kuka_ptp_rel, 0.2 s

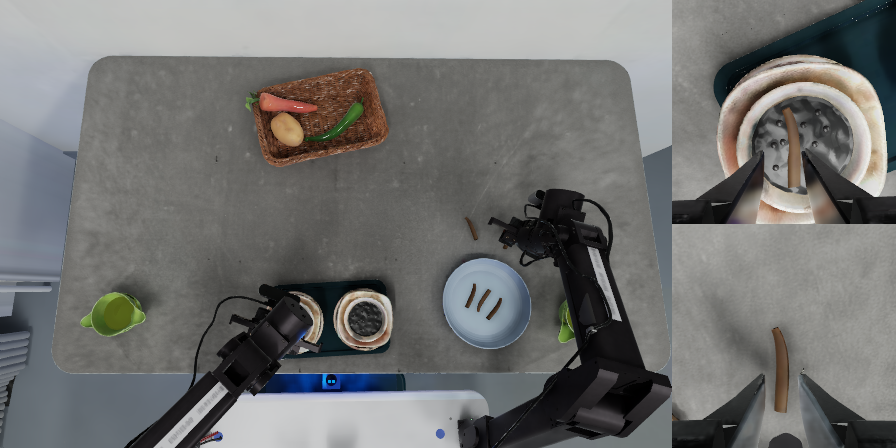R joints -17 119 89 -50 2 12, 412 -423 21, 14 -8 -99, -48 -88 0, 20. L joints -44 91 68 -56 -5 -23, 238 90 88, 17 -7 -98, -35 -94 1, 24. Camera 303 -6 853, 18 -1 -98, -1 -100 1

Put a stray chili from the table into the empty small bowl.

R: PTP_REL {A1 0.06, A2 0.57, A3 -1.17, A4 1.73, A5 0.01, A6 0.10}
R: GRIP(21.5)
L: PTP_REL {A1 6.02, A2 -4.96, A3 -1.40, A4 -3.08, A5 1.12, A6 6.09}
L: GRIP(44.6)
